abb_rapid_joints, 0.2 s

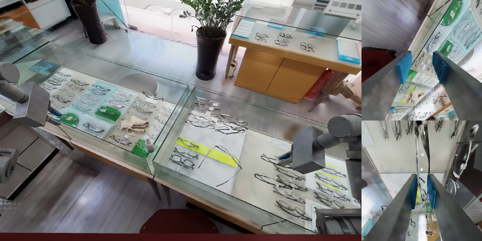R joints 124 -79 84 86 26 -113 -55, 338 -413 54, 9 19 -98, -91 40 0, 16. L joints -128 -68 100 -67 -27 91 -100, 503 532 104, 22 -6 -97, 96 18 20, 35. Torso joints 348. Base. Head 0 55. Camera 60 0 704, 59 0 -81, 0 -100 1
T_ROB_R: MoveAbsJ [124.2,-78.6,83.8,86.2,26.1,-112.5,-55.2], vmax, fine, tool0;
T_ROB_R: g_MoveTo 15.8;
T_ROB_L: MoveAbsJ [-128.5,-67.6,99.5,-66.6,-27.4,90.9,-99.6], vmax, fine, tool0;
T_ROB_L: g_MoveTo 34.6;
Set_torso [347.8];
Set_base [0.0,0.0,0.0];
Set_head [0.0,54.9];

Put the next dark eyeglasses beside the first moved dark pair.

T_ROB_R: MoveAbsJ [122.3,-78.8,83.5,83.4,25.6,-108.3,-56.6], vmax, fine, tool0;
T_ROB_R: g_MoveTo 9.4;
T_ROB_L: g_MoveTo 35.0;
Set_base [0.0,0.0,-0.1];
